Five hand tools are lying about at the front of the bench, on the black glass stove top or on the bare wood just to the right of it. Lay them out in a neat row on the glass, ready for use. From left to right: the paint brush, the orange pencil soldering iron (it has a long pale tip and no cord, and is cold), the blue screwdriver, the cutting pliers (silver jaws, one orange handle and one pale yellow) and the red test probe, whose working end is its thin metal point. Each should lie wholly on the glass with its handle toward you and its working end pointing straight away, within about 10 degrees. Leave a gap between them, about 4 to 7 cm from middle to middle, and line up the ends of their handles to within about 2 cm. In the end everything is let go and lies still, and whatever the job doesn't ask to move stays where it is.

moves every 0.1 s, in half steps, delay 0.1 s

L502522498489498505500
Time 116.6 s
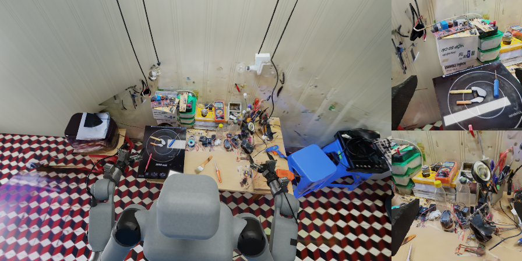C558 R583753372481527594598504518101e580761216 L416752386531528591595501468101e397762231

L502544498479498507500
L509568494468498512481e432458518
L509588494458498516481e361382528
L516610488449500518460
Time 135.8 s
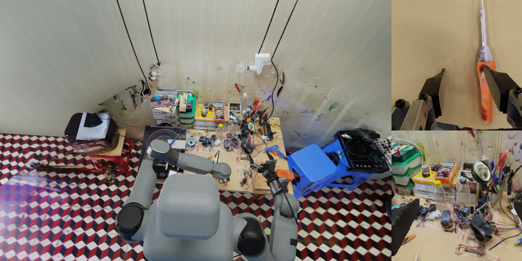C558 R583753372481527594598504518101e580761216 L537830367506597525597488522041e448727358

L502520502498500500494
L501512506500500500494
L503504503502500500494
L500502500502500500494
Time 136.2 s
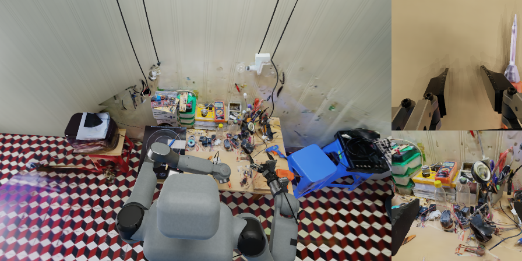C558 R583753372481527594598504518101e580761216 L537833367507597525597488522034e448731356

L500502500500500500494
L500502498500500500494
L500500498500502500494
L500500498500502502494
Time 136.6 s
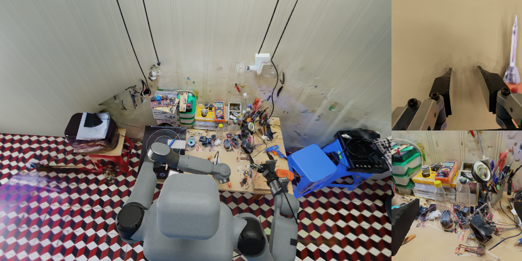C558 R583753372481527594598504518101e580761216 L537833367507597525597488523026e448731356

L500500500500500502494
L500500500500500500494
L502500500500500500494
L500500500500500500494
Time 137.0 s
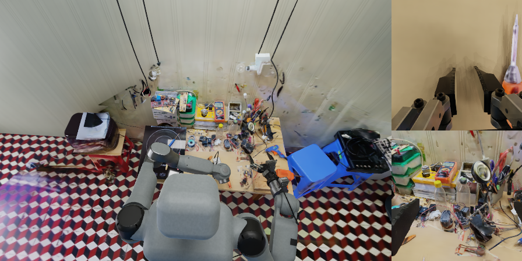C558 R583753372481527594598504518101e580761216 L537833367507597525597488522019e448731356

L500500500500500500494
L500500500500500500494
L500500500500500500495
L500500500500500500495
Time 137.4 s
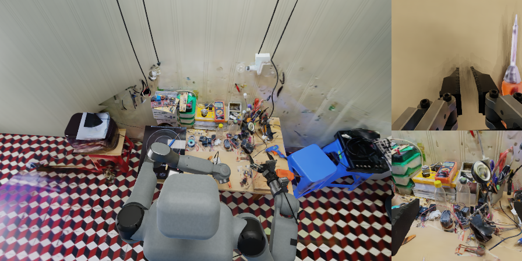C558 R583753372481527594598504518101e580761216 L537833367507597525597488522011e448731356

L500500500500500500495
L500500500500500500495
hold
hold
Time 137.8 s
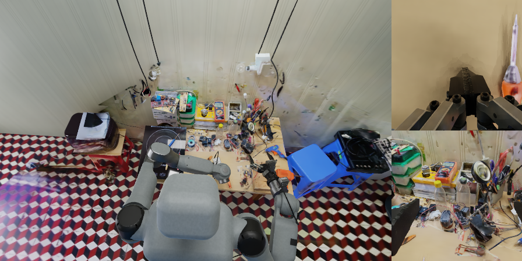C558 R583753372481527594598504518101e580761216 L537833367507597525597488522000e448730357

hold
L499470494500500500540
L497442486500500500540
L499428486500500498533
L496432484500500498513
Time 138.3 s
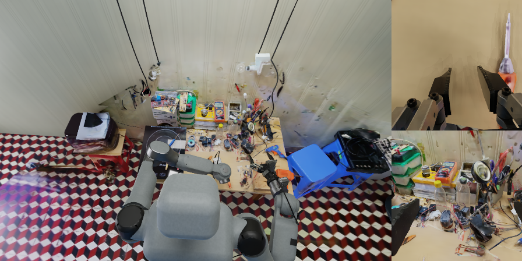C558 R583753372481527594598504518101e580761216 L537827365506597524597488522033e447728358

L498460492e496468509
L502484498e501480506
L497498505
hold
